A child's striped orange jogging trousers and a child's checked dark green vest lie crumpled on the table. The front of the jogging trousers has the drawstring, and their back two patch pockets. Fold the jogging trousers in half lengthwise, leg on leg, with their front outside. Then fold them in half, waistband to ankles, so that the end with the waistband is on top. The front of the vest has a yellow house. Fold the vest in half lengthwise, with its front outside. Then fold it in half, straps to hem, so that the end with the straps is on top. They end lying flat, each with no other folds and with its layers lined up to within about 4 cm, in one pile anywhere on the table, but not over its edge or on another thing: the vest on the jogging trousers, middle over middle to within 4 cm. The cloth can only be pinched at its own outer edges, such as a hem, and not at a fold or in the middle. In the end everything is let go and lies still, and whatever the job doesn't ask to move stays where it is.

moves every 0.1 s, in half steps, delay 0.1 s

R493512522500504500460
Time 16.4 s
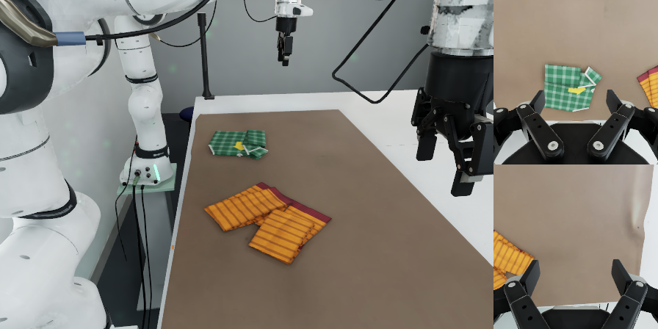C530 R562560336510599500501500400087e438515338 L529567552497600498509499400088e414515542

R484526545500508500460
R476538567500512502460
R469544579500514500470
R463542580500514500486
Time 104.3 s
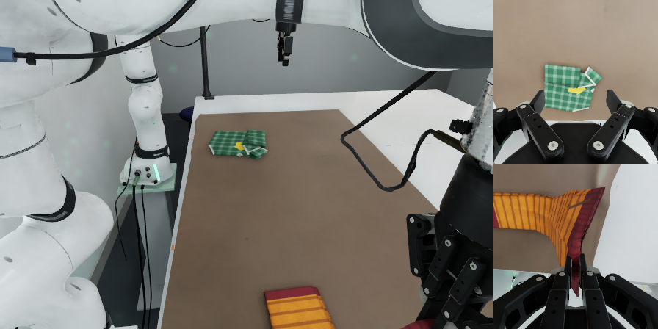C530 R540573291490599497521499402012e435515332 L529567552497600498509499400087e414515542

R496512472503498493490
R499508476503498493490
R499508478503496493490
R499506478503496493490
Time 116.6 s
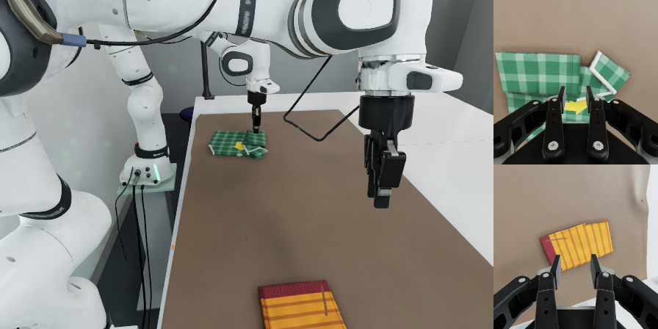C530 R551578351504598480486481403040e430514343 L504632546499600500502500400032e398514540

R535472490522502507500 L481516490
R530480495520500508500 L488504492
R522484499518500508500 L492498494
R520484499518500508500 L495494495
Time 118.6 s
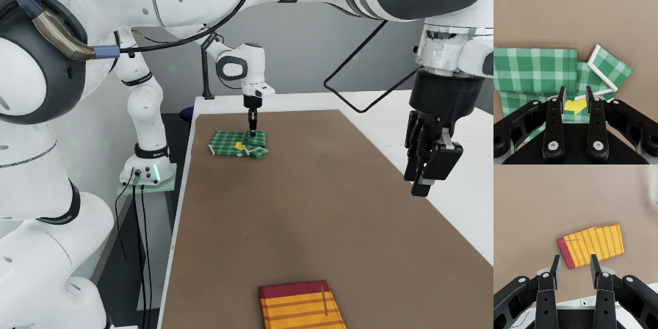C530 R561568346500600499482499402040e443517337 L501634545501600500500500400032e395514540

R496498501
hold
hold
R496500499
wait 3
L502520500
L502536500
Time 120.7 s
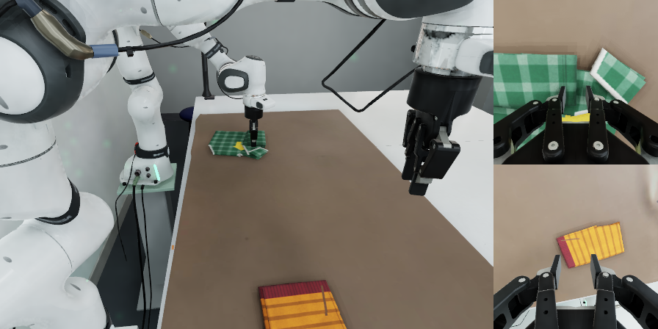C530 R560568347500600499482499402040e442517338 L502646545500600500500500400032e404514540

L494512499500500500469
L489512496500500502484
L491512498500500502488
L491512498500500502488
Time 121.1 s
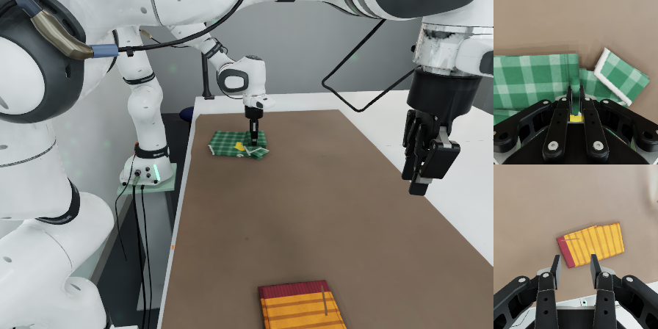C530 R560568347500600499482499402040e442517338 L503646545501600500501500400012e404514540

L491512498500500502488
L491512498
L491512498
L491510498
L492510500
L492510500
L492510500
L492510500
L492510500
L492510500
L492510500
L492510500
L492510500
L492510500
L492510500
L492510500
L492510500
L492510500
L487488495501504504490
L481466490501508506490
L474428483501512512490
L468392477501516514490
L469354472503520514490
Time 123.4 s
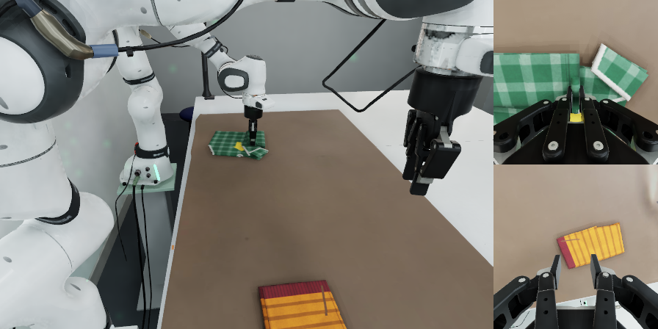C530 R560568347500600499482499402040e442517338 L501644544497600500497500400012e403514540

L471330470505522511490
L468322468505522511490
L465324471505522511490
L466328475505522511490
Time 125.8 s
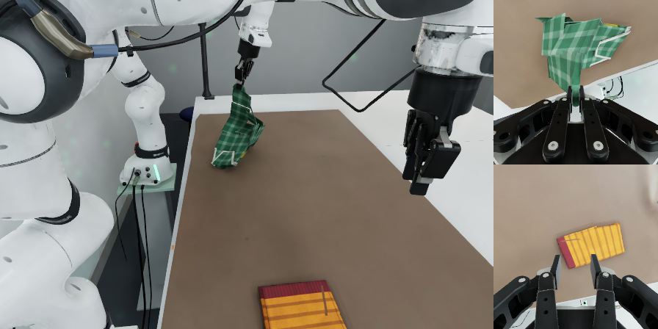C530 R560568347500600499482499402040e442517338 L488582533476597509466500406012e387515539

hold
hold
hold
hold
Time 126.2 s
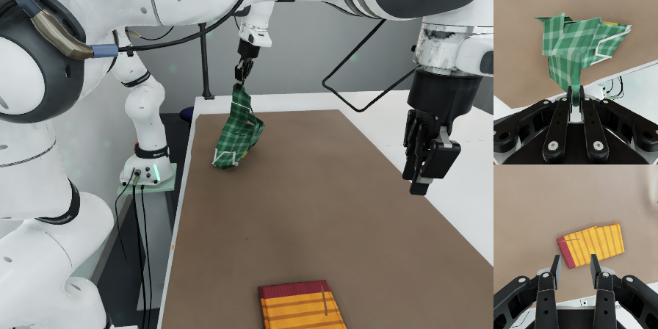C530 R560568347500600499482499402040e442517338 L488582533476597509466500406012e387515539

hold
hold
hold
hold
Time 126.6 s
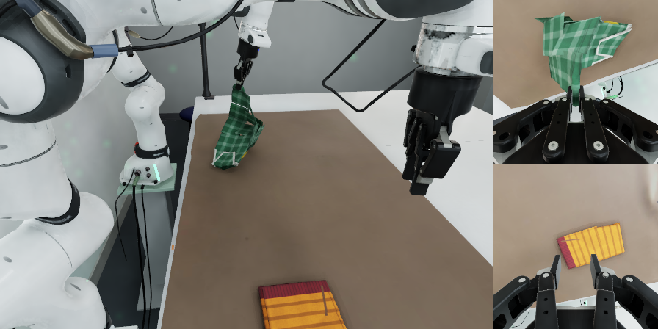C530 R560568347500600499482499402040e442517338 L488582533476597509466500406012e386515539

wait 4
L491480488500506500490
L480462476502512502490
L464430459505522505490
L451404446506530509490
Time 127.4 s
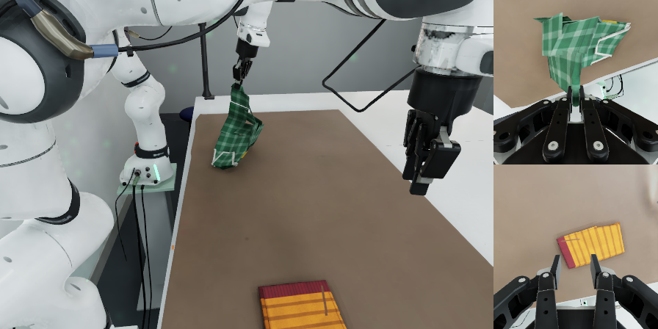C530 R560568347500600499482499402040e442517338 L486581531476597510464500407012e385515539

L445384439509536510490
L445374437509540510490
L444374435509542512490
L446374434509542512490
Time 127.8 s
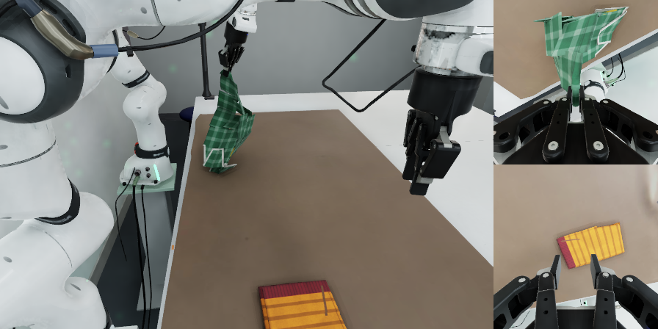C530 R560568347500600499482499402040e442517338 L476565521474595518450503414012e382516539

L448376434509542514490
L452376433509542514490
L455376430508542517490
L461378427508542519490
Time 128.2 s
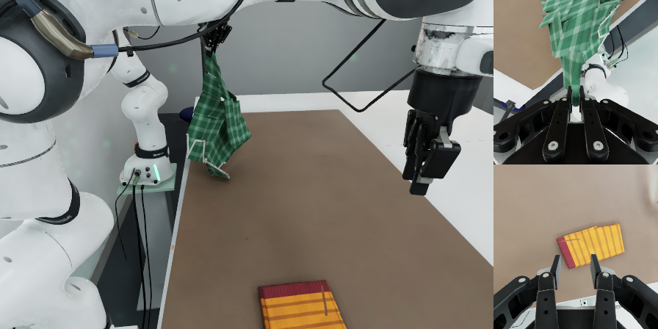C530 R560568347500600499482499402040e442517338 L464547512475593528434505425012e382516538

L462384423509544521490
L462390416509544523490
L464414416509542521490
L467436419506538519490
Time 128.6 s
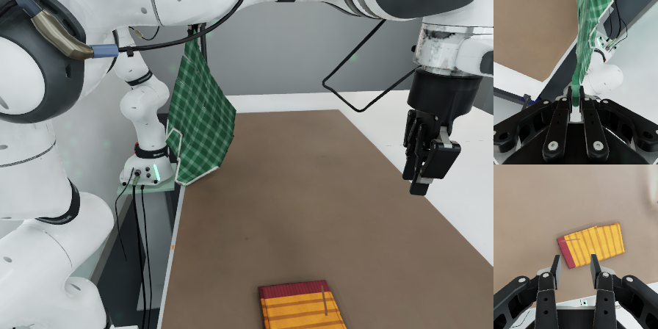C530 R560568347500600499482499402040e442517338 L453531502477590538421505439012e388515536

L468452423504534518490
L484468446501524514490
L480482447500520510490
L471494443500518508490
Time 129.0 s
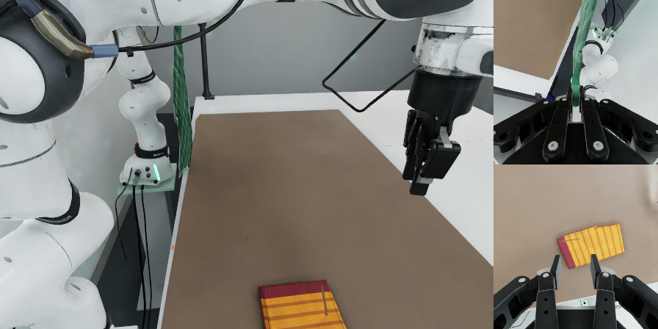C530 R560568347500600499482499402040e442517338 L445524492480588544412504453012e394514532

L456500434500520508490
L465500444500516510490
L458508442498514511490
L455514438497514513490
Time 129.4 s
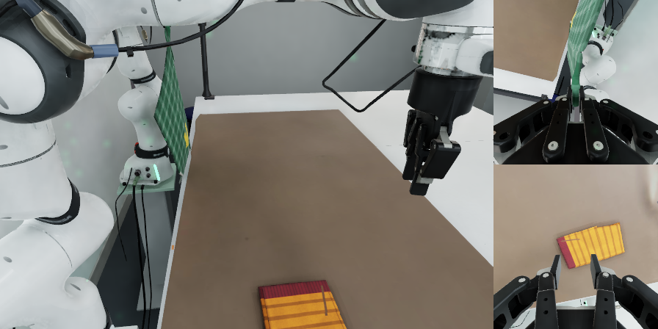C530 R560568347500600499482499402040e442517338 L439524486486587547408506461012e393515531

L449520430497516515490
L464518443497514513490
L461522439499514513490
L458526434497516513490
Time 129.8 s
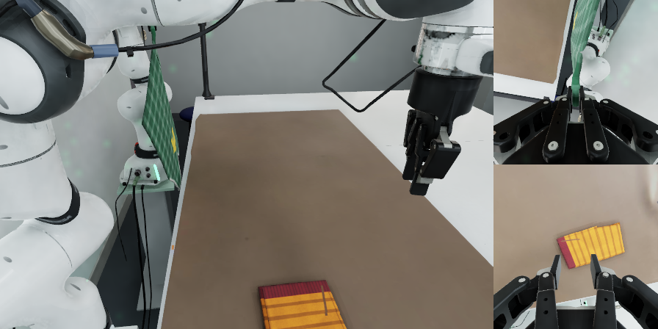C530 R560568347500600499482499402040e442517338 L430526479488587548406506467012e392515530

L449530428499518513490
L462526441499514513490
L463524445499514513490
L468522448499512513490
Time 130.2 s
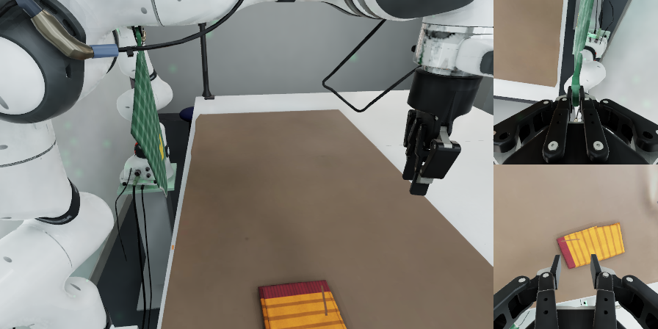C530 R560568347500600499482499402040e442517338 L423529471492587549404506474012e392515529

L470520449499510513490
L472520451499510513490
L478516458499508515490
L483514463499508515490
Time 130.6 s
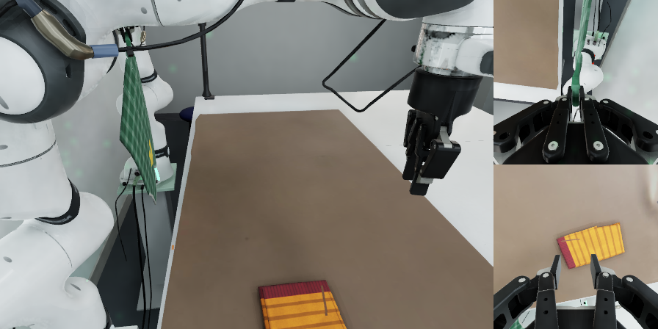C530 R560568347500600499482499402040e442517338 L417531467495587549402507479012e392515528

L488512466497506515490
L490510467497506515490
L490508467497504515490
L489508470499504515490
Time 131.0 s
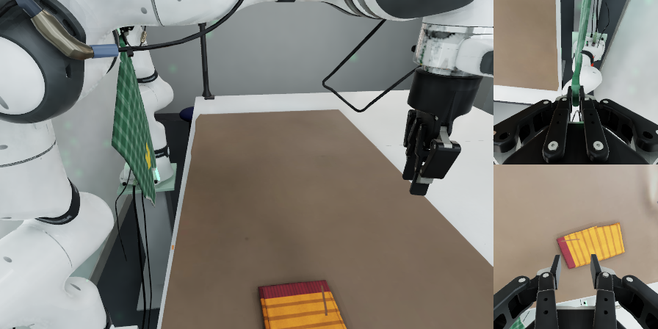C530 R560568347500600499482499402040e442517338 L415533464496587549402506482012e393515528

L489508468499504515490
L491506471499504515490
L497504476499504515490
L501500479497502515490
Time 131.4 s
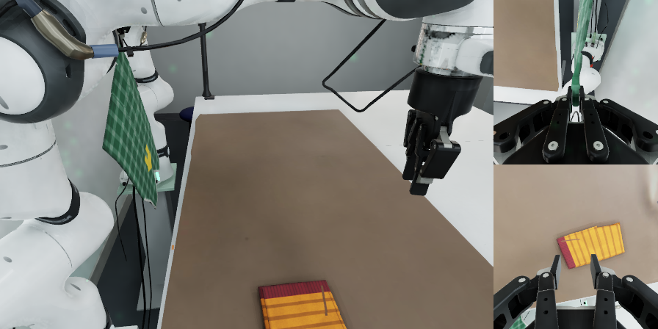C530 R560568347500600499482499402040e442517338 L413534462497587550402506483012e394515527

L504498481497502513490
L504498481497502513490
L504498483497502513490
L505498485499500513490
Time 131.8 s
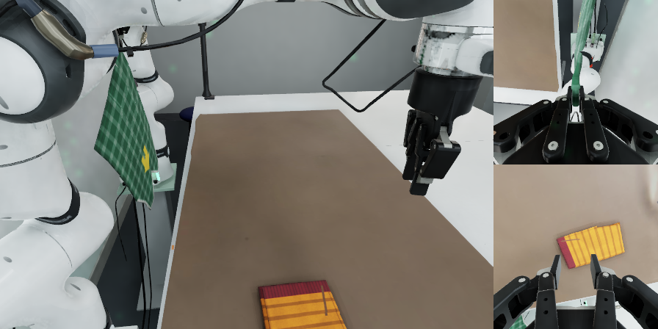C530 R560568347500600499482499402040e442517338 L412534462496587549401505484012e394515527

L505498487498500511490
L505498493500500508490
hold
L497496505
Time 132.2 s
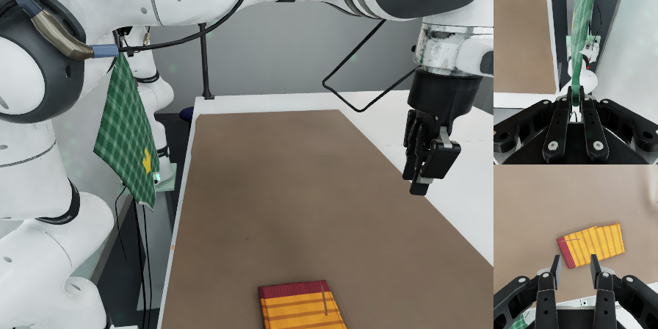C530 R560568347500600499482499402040e442517338 L414534459492587548401500484012e398515525

L495496507
L495498507
L497498507
L499500506
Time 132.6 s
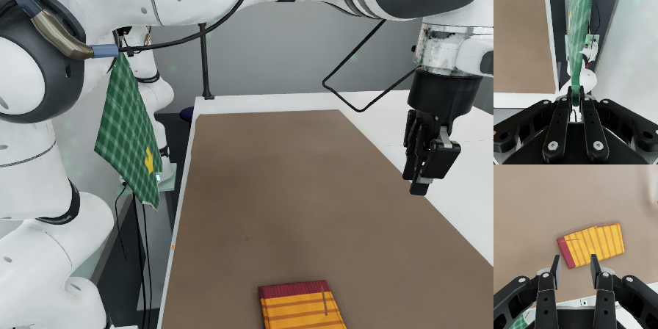C530 R560568347500600499482499402040e442517338 L413534459491587549401499484012e399516524

L501500504
L501502504
L501502504
L501502504
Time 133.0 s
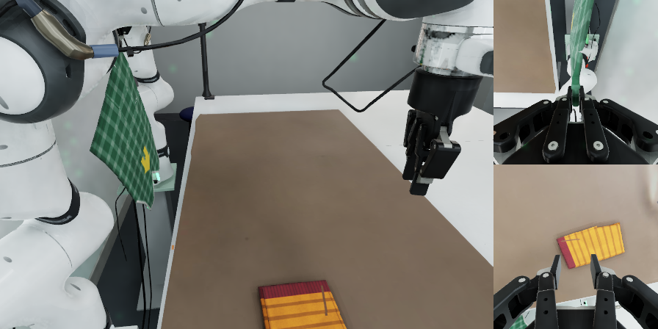C530 R560568347500600499482499402040e442517338 L413534459491587549401499484012e399516524

L501502504
L501502504
L501502504
L503502503
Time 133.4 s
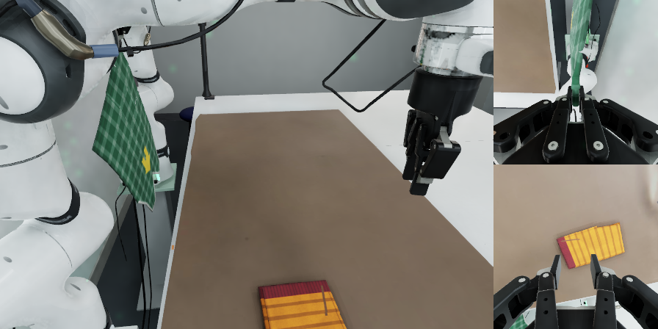C530 R560568347500600499482499402040e442517338 L413533460492587549401499484012e398516524

L503504503
L504504501
L502504502
hold
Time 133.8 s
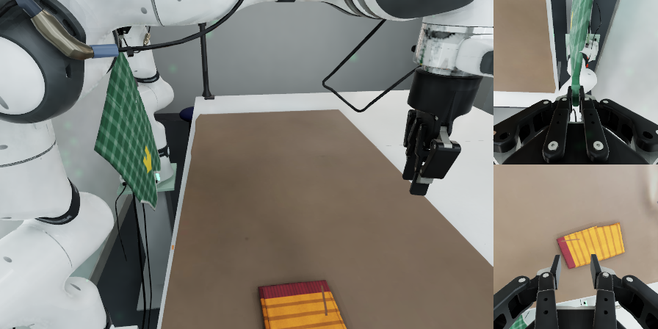C530 R560568347500600499482499402040e442517338 L413533460492587549401500484012e398515525

hold
hold
hold
hold
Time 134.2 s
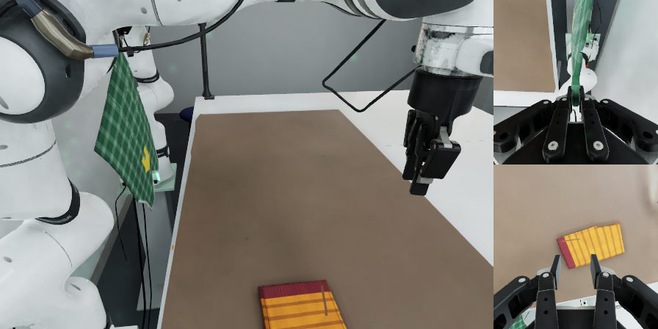C530 R560568347500600499482499402040e442517338 L413534460492587549401500483012e398515525

hold
hold
hold
hold
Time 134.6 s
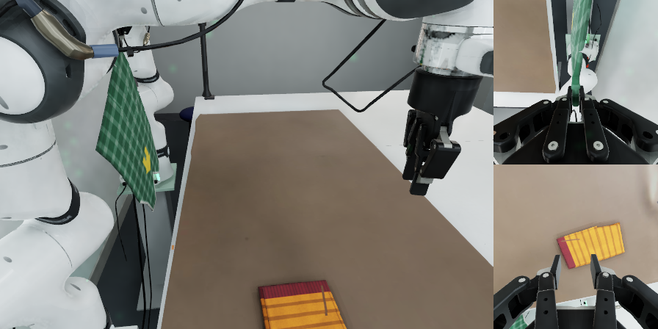C530 R560568347500600499482499402040e442517338 L413534460492587549401500484012e397515525

hold
hold
hold
hold
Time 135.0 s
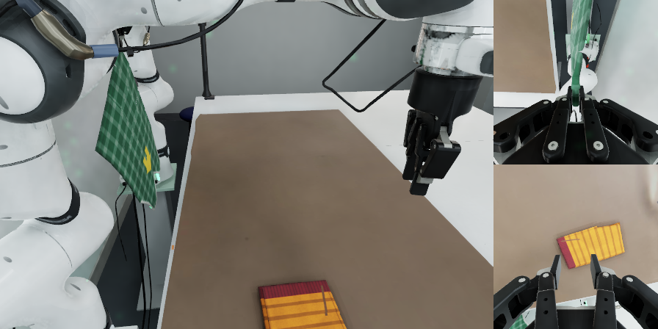C530 R560568347500600499482499402040e442517338 L413534460492587549401500484012e397515525

hold
hold
hold
hold
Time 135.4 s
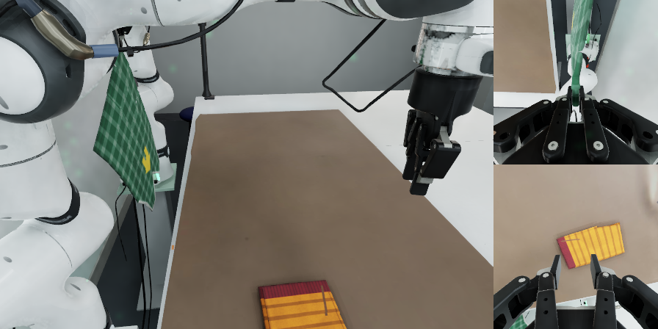C530 R560568347500600499482499402040e442517338 L413534460492587549401500484012e397515525

hold
hold
hold
hold
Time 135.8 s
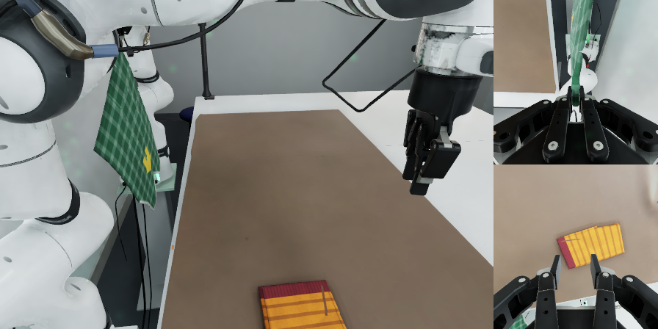C530 R560568347500600499482499402040e442517338 L413534460492587549401500484012e397515525

hold
hold
hold
hold
hold
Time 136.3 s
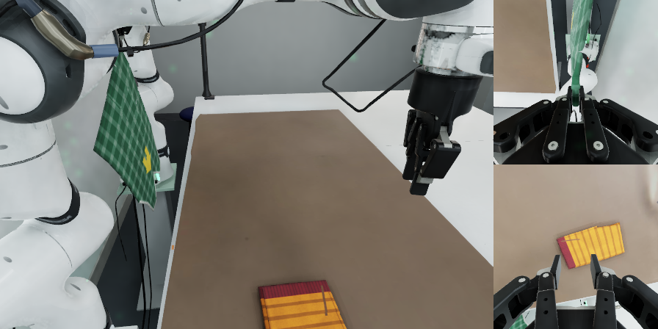C530 R560568347500600499482499402040e442517338 L413534460492587549401500484012e397515525

hold
hold
hold
hold
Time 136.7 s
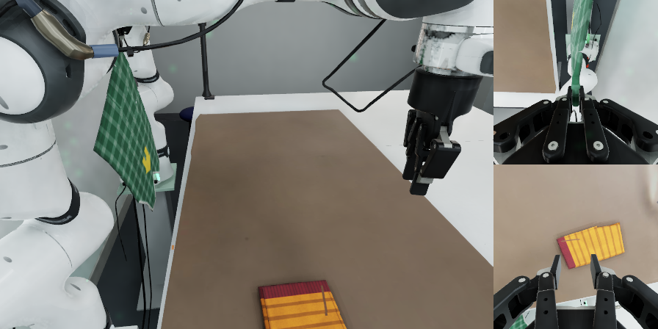C530 R560568347500600499482499402040e442517338 L413534460492587549401500484012e397515525

hold
hold
hold
hold
